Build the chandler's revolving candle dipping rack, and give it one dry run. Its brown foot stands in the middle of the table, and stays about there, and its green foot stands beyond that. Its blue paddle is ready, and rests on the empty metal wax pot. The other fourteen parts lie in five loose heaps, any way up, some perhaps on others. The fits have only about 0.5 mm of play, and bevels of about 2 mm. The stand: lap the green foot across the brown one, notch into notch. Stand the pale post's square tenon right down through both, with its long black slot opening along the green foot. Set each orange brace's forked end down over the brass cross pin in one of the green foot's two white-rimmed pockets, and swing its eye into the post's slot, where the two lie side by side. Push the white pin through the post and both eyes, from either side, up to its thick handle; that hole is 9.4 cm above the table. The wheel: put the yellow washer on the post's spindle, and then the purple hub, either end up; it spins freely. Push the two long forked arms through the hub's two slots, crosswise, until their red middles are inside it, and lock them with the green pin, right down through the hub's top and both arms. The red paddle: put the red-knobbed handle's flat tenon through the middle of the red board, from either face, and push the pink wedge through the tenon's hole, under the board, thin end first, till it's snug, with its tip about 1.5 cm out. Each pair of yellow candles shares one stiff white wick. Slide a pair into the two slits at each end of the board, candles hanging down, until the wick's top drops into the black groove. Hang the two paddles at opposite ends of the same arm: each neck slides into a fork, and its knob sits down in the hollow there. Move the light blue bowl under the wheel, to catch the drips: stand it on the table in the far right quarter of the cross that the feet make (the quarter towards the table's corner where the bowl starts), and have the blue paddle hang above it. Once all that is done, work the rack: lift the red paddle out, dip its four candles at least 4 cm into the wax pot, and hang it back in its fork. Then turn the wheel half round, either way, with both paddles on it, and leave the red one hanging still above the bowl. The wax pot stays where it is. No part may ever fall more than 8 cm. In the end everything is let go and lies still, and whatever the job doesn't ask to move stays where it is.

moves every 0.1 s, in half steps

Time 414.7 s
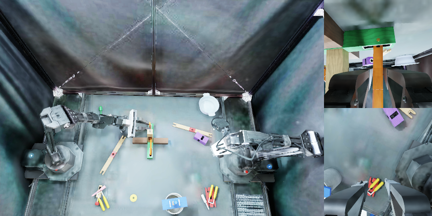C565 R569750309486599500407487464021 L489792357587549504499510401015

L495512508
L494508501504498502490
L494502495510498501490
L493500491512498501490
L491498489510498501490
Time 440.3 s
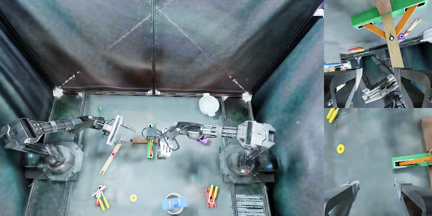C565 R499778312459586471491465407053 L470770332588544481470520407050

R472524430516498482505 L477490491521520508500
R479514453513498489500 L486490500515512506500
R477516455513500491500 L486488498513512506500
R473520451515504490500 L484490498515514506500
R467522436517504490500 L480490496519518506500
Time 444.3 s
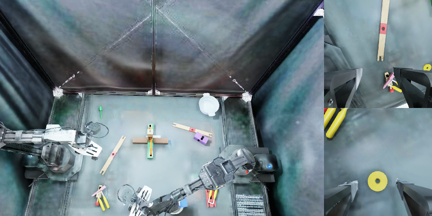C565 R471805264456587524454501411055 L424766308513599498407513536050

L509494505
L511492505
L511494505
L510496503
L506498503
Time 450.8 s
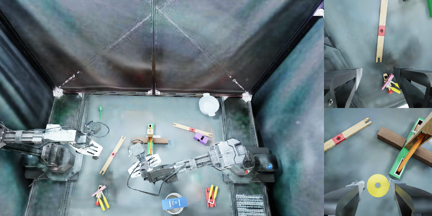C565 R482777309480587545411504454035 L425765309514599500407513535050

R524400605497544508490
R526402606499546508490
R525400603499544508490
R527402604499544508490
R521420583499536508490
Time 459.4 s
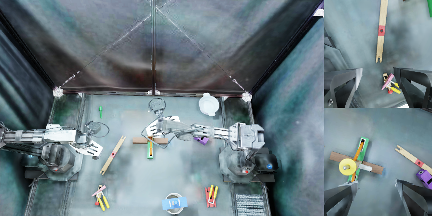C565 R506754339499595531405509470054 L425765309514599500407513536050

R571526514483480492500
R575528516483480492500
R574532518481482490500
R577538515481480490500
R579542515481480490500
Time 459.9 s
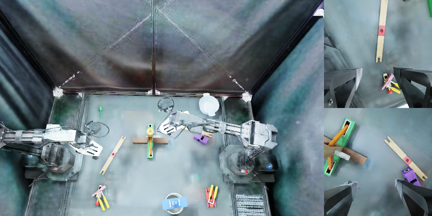C565 R523760342503598517413511451054 L425765309514599500407513536050

R553528510487488494500
R551532508487488494500
R559540509485482492500
R573546512481480490500
R553534510487490492500
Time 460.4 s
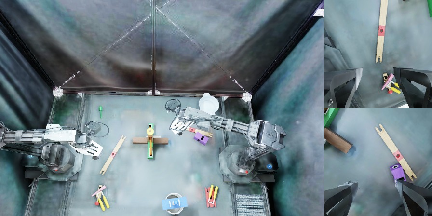C565 R535767345507599508421510439054 L425765309514599500407513536050

R549538508487488492500
R554546506483482492500
R563554509481480490500
R563560509479482490500
R560566507479480490500
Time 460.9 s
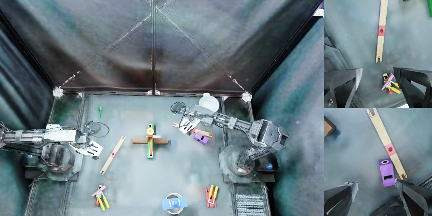C565 R547777347513599499433508427054 L425765309514599500407513536050

R554568502479480490500
R544570501481484490500
R532568498483488490500
R527560495485490490500
R525552495485492492500
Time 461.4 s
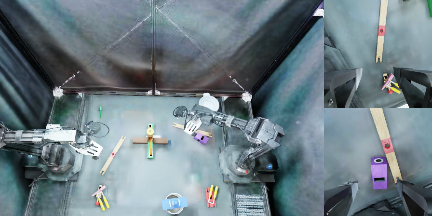C565 R554788349518598492443504418054 L425765309514599500407513536050

R521544494487494492500
R517538492491498495500
R515534492492500495500
R513532491492500495500
R513532491492498495500
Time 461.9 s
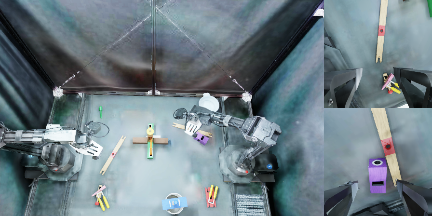C565 R555793349520597490445503416054 L425765309514599500407513536050

R515532492492500495500
R513532489492500497500
R513526491492500497500
R511518491492502497500
R511514491492502495500
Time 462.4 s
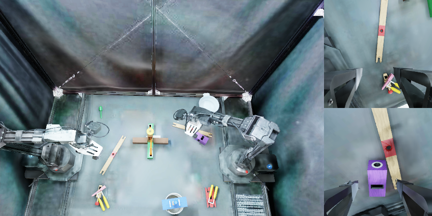C565 R556795349520597489446502416054 L425765309514599500407513536050

R511514491494502495500
R511514491494502495500
R509512491494502497500
R507510493
R504506496
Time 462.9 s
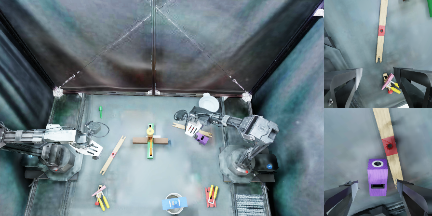C565 R557796348522597487446501416054 L425765309514599500407513536050

R504506496
hold
hold
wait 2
R500506500
R500512500
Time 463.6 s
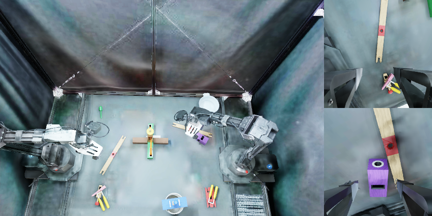C565 R557798348522597486446500416054 L425765309514599500407513536050

R502512498
R502512498
R502514500
R502514498
R502514498
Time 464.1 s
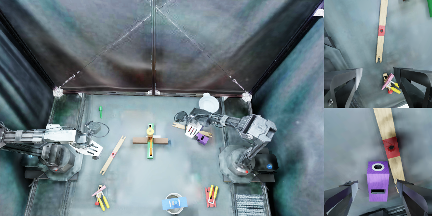C565 R557800347522597486446500416054 L425765309514599500407513536050

R502514498
R502512500
R502514498
R504514498
R502512500
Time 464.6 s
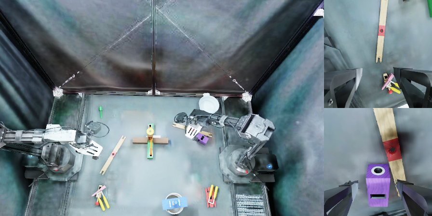C565 R558803347522597486446500416054 L425765309514599500407513536050

R502512498
R502516498
R502512498
R502510498
R502510500
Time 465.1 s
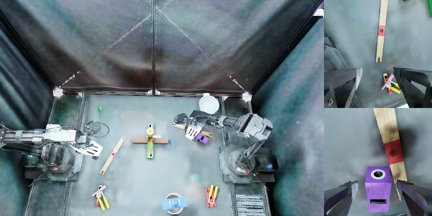C565 R558806347522597486446500416054 L425765309514599500407513536050

R500508500
R502504500
hold
hold
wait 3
R500500498500500500460
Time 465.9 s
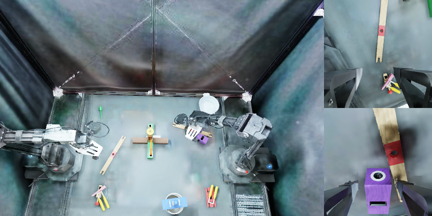C565 R558807347522597486446500416054 L425765309514599500407513536050

R500500498500500500460
R500500500500500500460
R498500500500500500465
R500500500500500500465
R498500500500500500465
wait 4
R500486500
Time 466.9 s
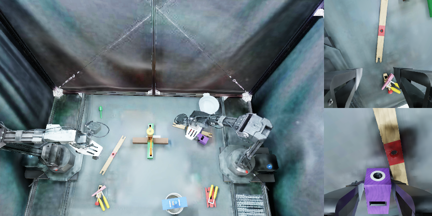C565 R558807347522597486446500416036 L425765309514599500407513536050

R500472500
R492452501502498504490
R481434504503496510490
R463430504502488522490
R452432501498482532490
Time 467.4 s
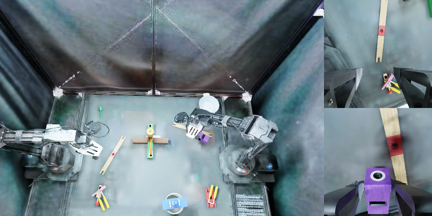C565 R557799346520597485448498415036 L425765309514599500407513536050

R442436500498478540490
R436438499499478542490
R434436501499478544490
R434436499499478544490
R434436501499478546490
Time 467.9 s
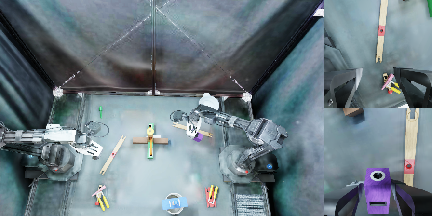C565 R545788344494598482470481407036 L425765309514599500407513536050

R434434501499478546490
R434432501499478546490
R434432501499480544490
R434432501499480544490
R434430499497478546490
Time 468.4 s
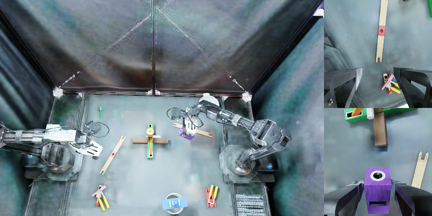C565 R532778343469592475495472404036 L425765309514599500407513536050

R434428499497478546490
R436428497497478546490
R436432495497478544490
R436432497495478544490
R438436497495478544490
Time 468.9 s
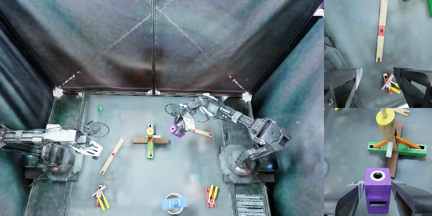C565 R519766342448578465522472407036 L425765309514599500407513536050

R438436497495478544490
R436434497493478544490
R436434495493478542490
R438432497493478542490
R438432497493478544490
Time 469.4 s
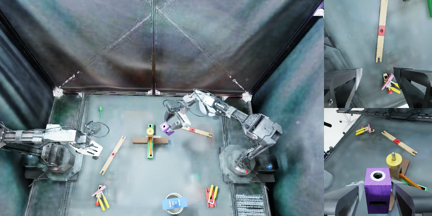C565 R507755340436558451546478414036 L425765309514599500407513536050

R440432497495478544490
R440432495495478544490
R440430495495478544490
R443430492493476544490
R451442490494478538490
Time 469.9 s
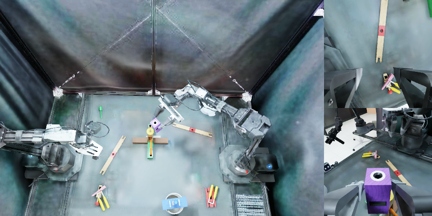C565 R496746340431539439563490423036 L425765309514599500407513536050

R461456490495484530490
R469468488497488524490
R479472492498492518490
R487480492499494512490
R492488495499496510490
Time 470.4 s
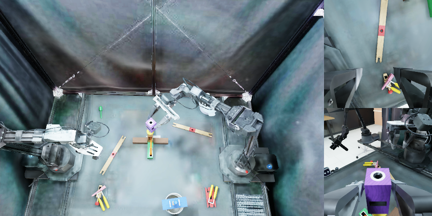C565 R491743339432528432570497429036 L425765309514599500407513536050

R492492495501498510490
R492494495501498508490
R494494495499498506490
R497490494
R497488494
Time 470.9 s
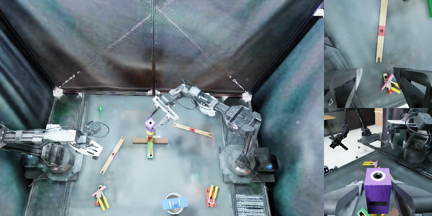C565 R490745340432528432571499429036 L425765309514599500407513536050

R497484494499500506490
R497484494
R497484494
R499486494
R500488496
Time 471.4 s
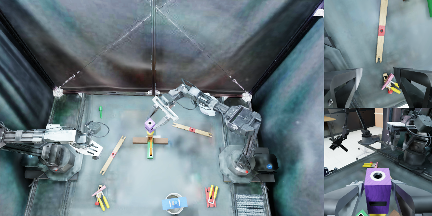C565 R489744339432526432571499429036 L425765309514599500407513536050

R502492498
R502492498
R502494498
R502494500
R502494498
R502494498
hold
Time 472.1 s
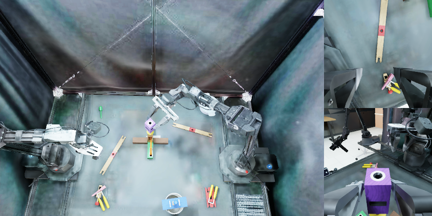C565 R490743339432526432571500429036 L425765309514599500407513536050

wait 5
R498506500
R496510500
R496516498
R496516498
R496512500
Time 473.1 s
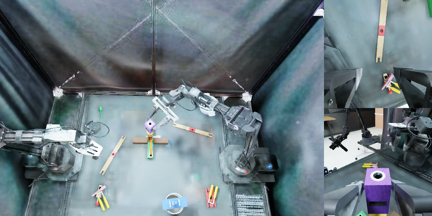C565 R490744338432526432571501429036 L425765309514599500407513536050

R498510502
R498510502
R498508502
R498510504
R498510502
R498508502
R498508502
R498506500
hold
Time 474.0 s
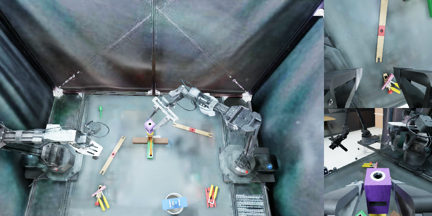C565 R489745338432526432571501429036 L425765309514599500407513536050

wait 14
R502504502
R500508502
R500510502
R500512502
R500514502
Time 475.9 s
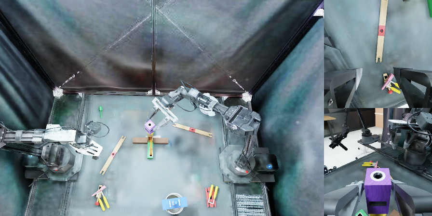C565 R489747338432526432571501430036 L425765309514599500407513535050

R500518502
R500512502
R500512500
R500514500
R500514502
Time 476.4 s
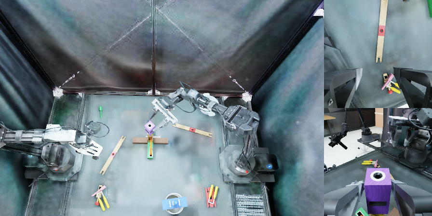C565 R489750338432526432571501429036 L425765309514599500407513536050

R500512502
R500510500
R500506500
hold
hold
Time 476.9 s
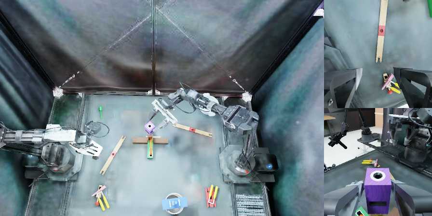C565 R489752338432526432571501429036 L425765309514599500407513536050

hold
R500502500498500500508
hold
R502504502
hold
R502504502
L502514498508500499500
